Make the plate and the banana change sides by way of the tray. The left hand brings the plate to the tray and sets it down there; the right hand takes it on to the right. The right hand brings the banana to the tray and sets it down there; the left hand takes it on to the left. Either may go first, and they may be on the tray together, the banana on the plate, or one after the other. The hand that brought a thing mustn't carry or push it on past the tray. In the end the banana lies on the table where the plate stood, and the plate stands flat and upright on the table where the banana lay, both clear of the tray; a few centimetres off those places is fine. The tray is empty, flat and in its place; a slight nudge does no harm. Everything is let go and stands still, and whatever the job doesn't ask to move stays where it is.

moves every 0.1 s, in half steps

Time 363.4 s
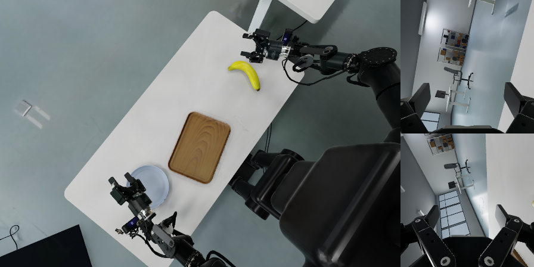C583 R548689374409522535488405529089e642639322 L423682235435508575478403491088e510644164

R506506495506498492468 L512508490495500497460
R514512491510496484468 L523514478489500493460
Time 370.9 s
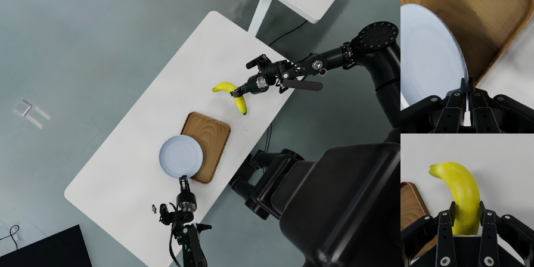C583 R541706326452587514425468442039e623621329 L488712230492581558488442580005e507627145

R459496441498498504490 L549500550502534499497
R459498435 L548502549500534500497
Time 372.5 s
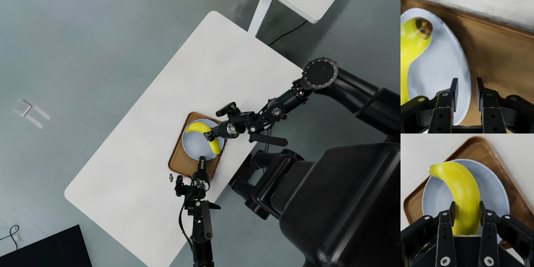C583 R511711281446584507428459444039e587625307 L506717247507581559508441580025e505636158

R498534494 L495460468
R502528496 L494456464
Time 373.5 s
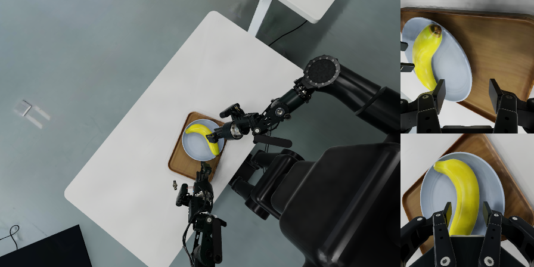C583 R516709279446584506429458443053e588622310 L505707241496581558536447576056e503626151

R544454516498502501500 L521494557500518518500
R551462520493502501500 L523492566501516520500
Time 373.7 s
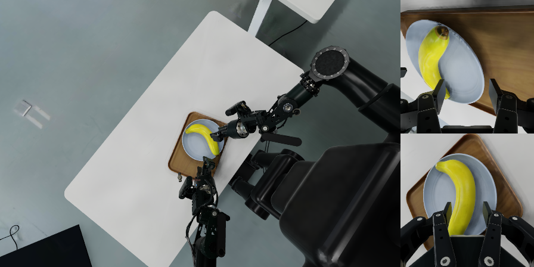C583 R521704280446584505429457444053e591618314 L506706247494581558545450574056e502628156

R556474524487504500474 L525494568501516520500
R557478525486506501474 L526496566498516520500e488502577
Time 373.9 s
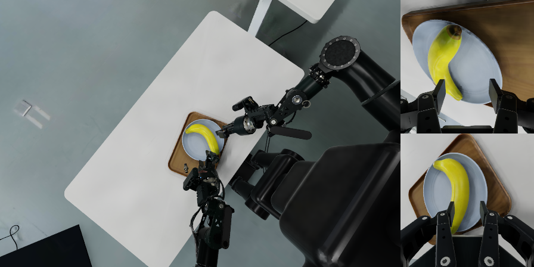C583 R526701282445584502429454447038e596616319 L508706253491581558552454572056e502630163

R561488527486506499484e559478540 L523498566498516520500e488494583
R556494527486506499500e555480535 L519494564500516518500
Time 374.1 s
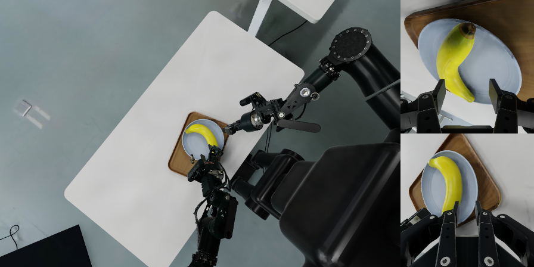C583 R532700284445584498428452450029e602614322 L510706259488580558559459569056e501629171

R538496521492504499500 L516498544500510513500
R531498516492504499500 L512504534499510511500
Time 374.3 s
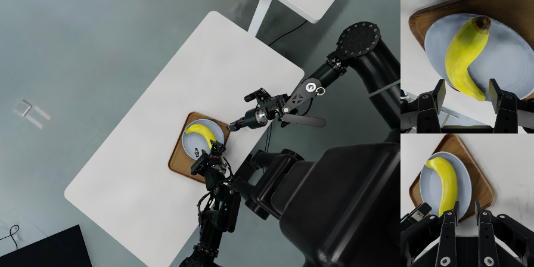C583 R536700286445583496427450453029e606613325 L512706264487580559564461567056e501630176

R530498511490502500500 L510508528497510513500e498484551
R529500513492502499500 L509506526497510513500e499478552
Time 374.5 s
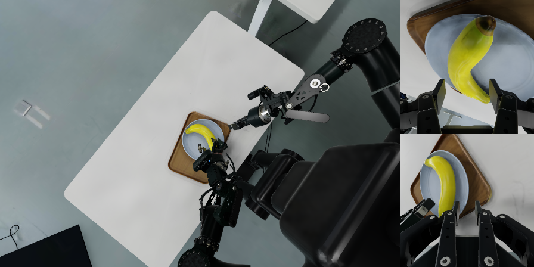C583 R538699287445583494427448455028e610612326 L513707266485580558567465565056e501628180

R520500509 L505500522499508508500
R516500507494502499500 L504502517499506508500
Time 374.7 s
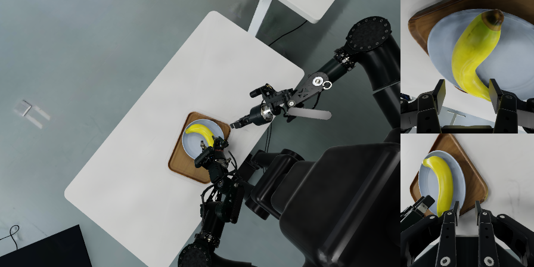C583 R540699288445583492427448456028e612612327 L513707268484579559570467563056e501628183

R515500506490502500500 L505508512499506508500
R516502507489504499500 L506508513498506507500e502482534
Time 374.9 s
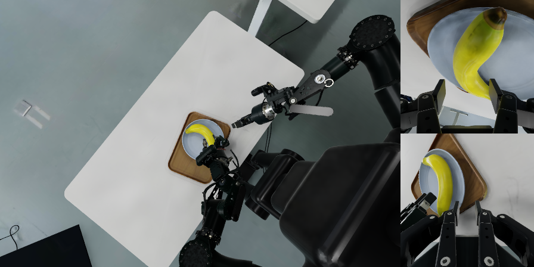C583 R542699288445583490427446458028e614612328 L514708269483579558572469562056e501627186

R511502507493504498500 L502506509e500476534
R509500505492504499500 L499500511
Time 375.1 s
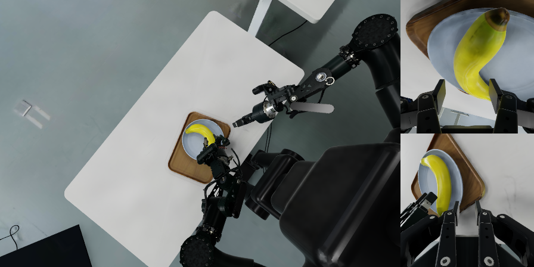C583 R543699289445583488426445461028e616612328 L514708270483579558573470562056e501625189

R510498502486504499500 L499506508
R511500507487504497500 L502508506
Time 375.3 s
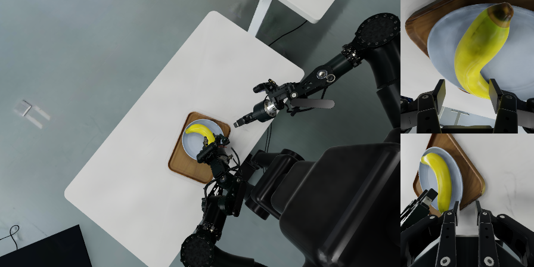C583 R544699289445582484426444464028e618612329 L514708271483579559573471561056e502625190

R506500508492504499500 L503508503e502486522
R504500505494502499500 L503508500e501486520
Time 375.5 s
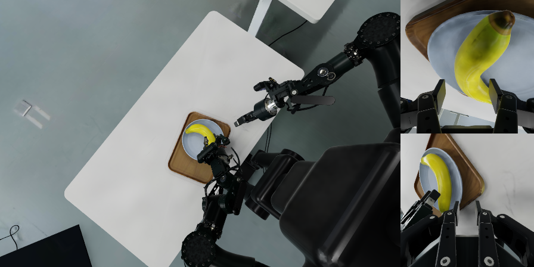C583 R544699290445582483425443466028e619612329 L514709271483580558573470562056e502624191

R501502502 L498498504
hold
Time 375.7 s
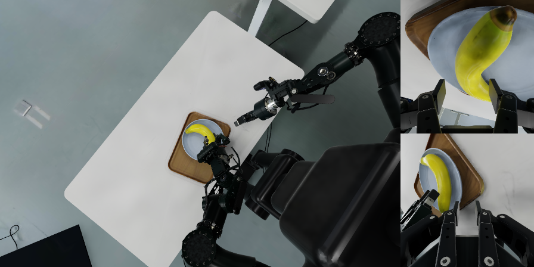C583 R544699290445582483425443466028e619612329 L514709271483579558573471561056e502623192

hold
hold
L496518511500500503500
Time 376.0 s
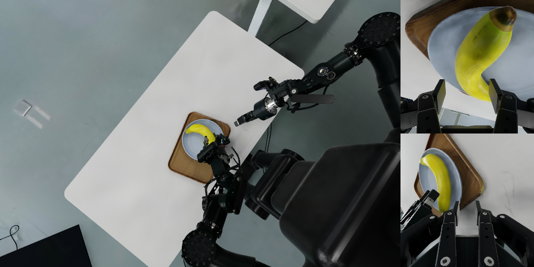C583 R544700290445582482425443467028e619612329 L514710272482579558573471561056e502624192

L492534522
L495540522498504501500
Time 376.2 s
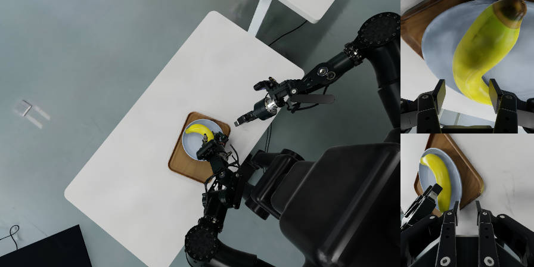C583 R544700290446582482425443467028e619612329 L513713274482579559574472561056e504626194

L495538522
L496530517
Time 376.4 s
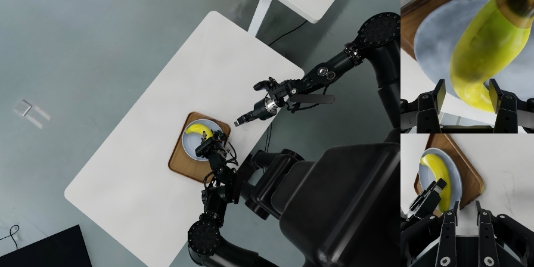C583 R544700290446582482425443467028e619612329 L512716276482579559575472560056e505628196

L499522511e511506520
L501514504500500500460e507500515
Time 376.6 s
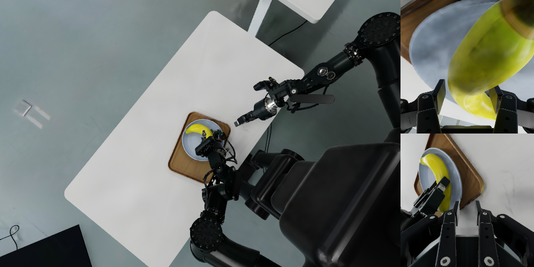C583 R544700290446582482425443467028e619612329 L512719277482579558575472561051e506629198

L499502506501502502460
L500500503500502500460
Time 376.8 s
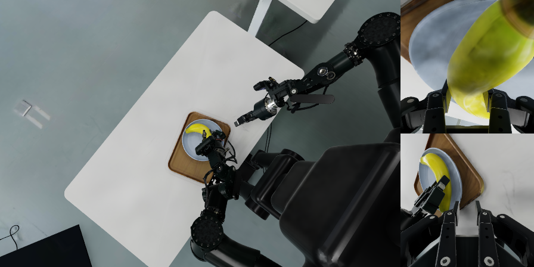C583 R544700290446582482425443467028e619612329 L512719278483579559575472560041e506629199

L498500501498500501460
L500500500500500500460
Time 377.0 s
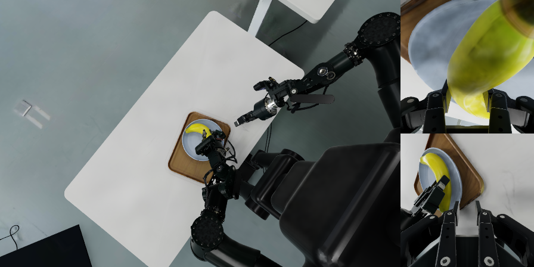C583 R544700290446582482425443467028e619612329 L512719278482579558575472560041e506628199

L500500500500500500460
L499482498
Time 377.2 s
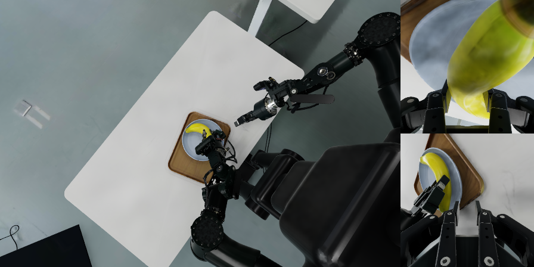C583 R544700290446582482425443467028e619612329 L512718277482579558575473560041e506628199

L499464498
R486514493 L492446499
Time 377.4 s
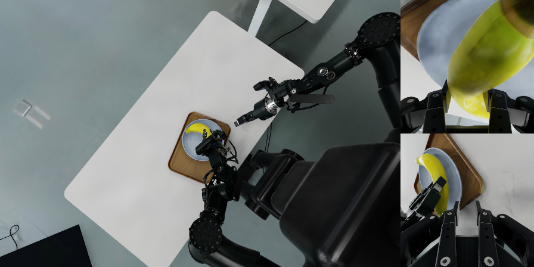C583 R544700290445582482425443467028e619613329 L512714277483580558575473560041e505625198

R470528486 L485442491
R459540479 L474448485
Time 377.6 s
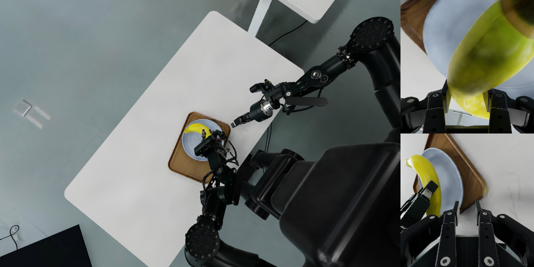C583 R540703289445582483425443467028e615616328 L510709276483579558575472560041e503621196

R454546476 L469456479
R454550473 L466464474
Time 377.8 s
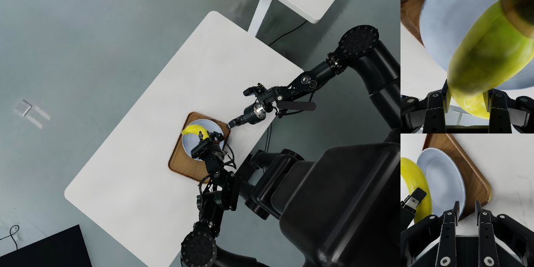C583 R535708287445582483425443467028e610620325 L508705273483579558575473560041e501617193

R454550473 L466470474e485458476
R462544477 L464476475e488462479
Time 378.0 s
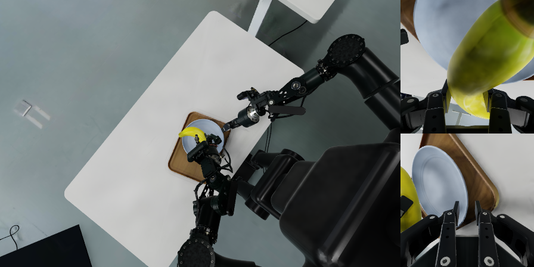C583 R531713285445582483425443467028e606624322 L504703271483580558575472560041e499614190

R471538480 L462478477
R481528487 L467484476
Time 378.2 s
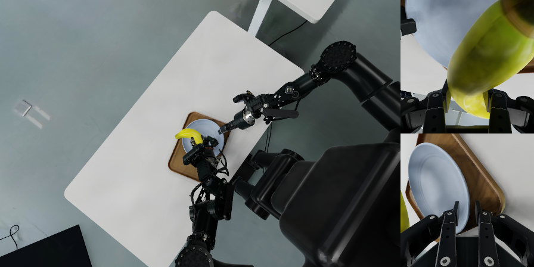C583 R528717283445582482425443467028e603627320 L501701268483579558575472560041e498611187

R488520492 L468486474
R493510495500500500472 L472486476
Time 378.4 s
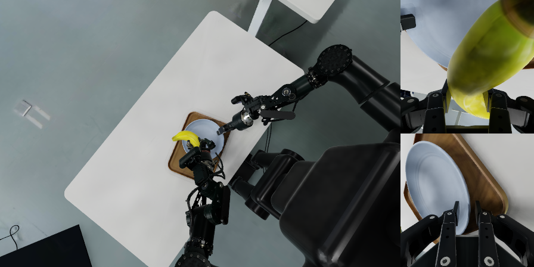C583 R527718282446582482425443467022e602628319 L498699266483579558575472560041e498610184

R497504497500500500472 L474488478
R500502500500500500485 L476490481
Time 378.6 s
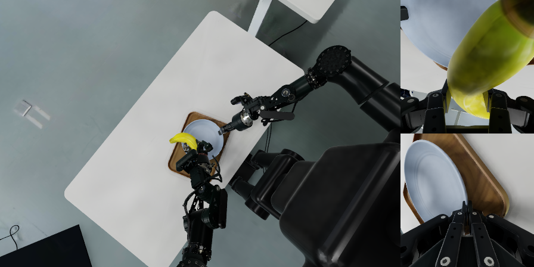C583 R527719282446582482425443467005e602629318 L496698263482579558575472560041e497608182

L478490482
L482492484
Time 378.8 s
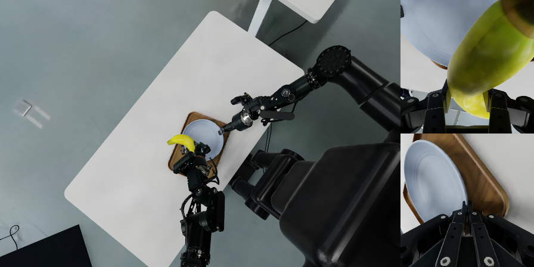C583 R527719282446582482425443467005e602629318 L494698262482579558575472560041e497607180

L484492487
R500488503 L488494492
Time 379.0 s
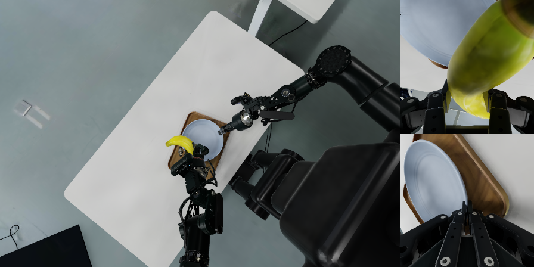C583 R527719282446582482425443467005e602629319 L492697261482579558575472560041e497607179

R500476503 L493496495
R498472504 L495498497
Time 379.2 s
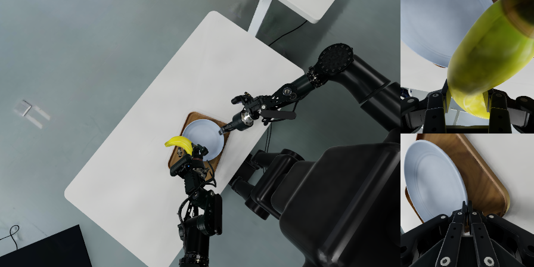C583 R527716282446582482425443467005e602627319 L492697260482579558575472560041e497606178

R499484506 L496498498
R501488507 L496498498
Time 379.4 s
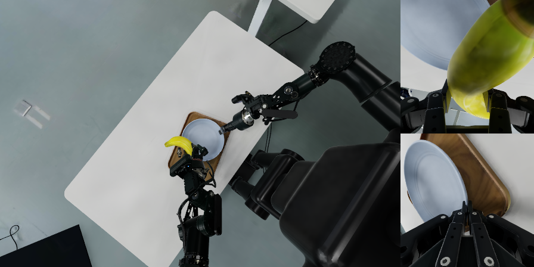C583 R527715282446582482425443467005e603626320 L492697260482579558575472560041e497606178

R502486509 L496498498
R502484509
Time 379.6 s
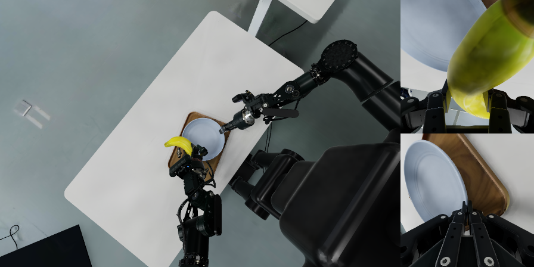C583 R527714283446582482425443467005e603625321 L491697260482579558575472560041e497606178

R502486509
R502486509 L499498498
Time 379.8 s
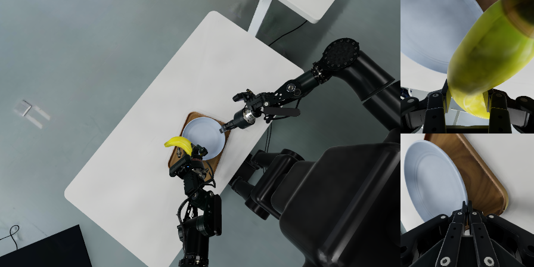C583 R528713284446582482425443467005e604624321 L491697260482579558575473560041e497606178

R501488507
R498492504
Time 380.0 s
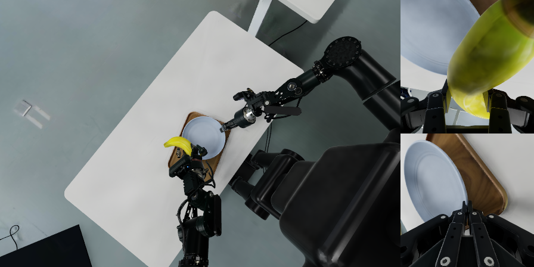C583 R528712284446582482425443467005e604624322 L491696260482579558575473560041e497606178

R498496501
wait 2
R511498517500506500496 L487500490500496500490
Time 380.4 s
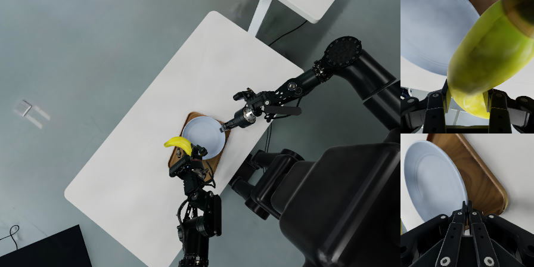C583 R528711285445582482425443467005e605623322 L491696259482579558575473560041e497606177

R527498532500512500496 L475500482500492500490
R538502546500518500496 L461500472500488500490
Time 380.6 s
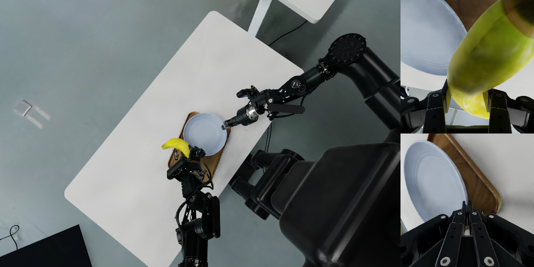C583 R531711288444582485423443471005e608623324 L488696257480579558573473562041e496606176

R546504553500520500496 L455502464500486500490
R549504556500522500496 L451504463500484500490
